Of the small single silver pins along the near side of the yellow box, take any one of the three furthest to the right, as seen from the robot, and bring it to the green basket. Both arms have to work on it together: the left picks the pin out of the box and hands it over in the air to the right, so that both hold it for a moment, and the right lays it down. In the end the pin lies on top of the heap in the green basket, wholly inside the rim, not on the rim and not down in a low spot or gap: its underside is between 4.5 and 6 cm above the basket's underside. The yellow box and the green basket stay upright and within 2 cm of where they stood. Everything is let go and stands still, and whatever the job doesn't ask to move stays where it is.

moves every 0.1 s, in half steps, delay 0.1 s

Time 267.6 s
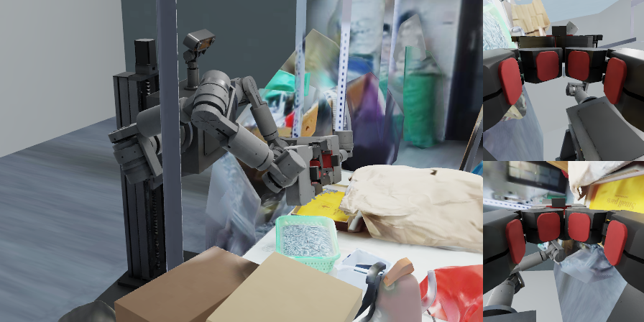C520 R567675699540526588506595469001e480595585 L562672697459478411487405530001e544696821 E500530

R494500502
R495500504
R496500501
R496502501
R494502502
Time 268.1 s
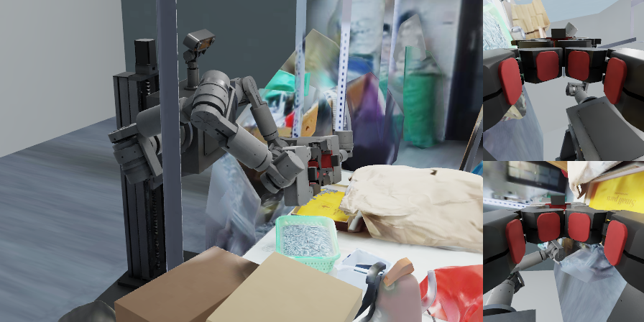C520 R566676700540526588506595469001e480595585 L561672697459478412487405530001e544696821 E500530

R496500501
R496500501
R495500504
R494502502
R494502502
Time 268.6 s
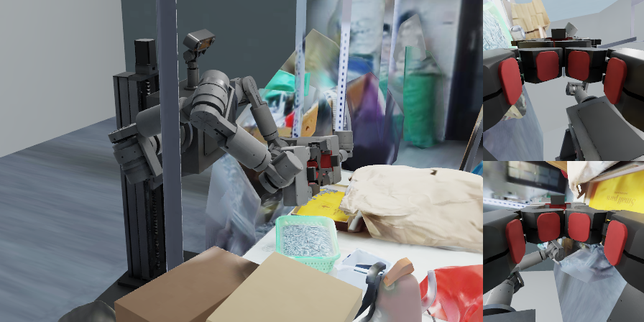C520 R565676700541526588506595469001e480594585 L561672697459478412487405530001e544696821 E500530

R495500504
hold
hold
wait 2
R504498499
R509496496
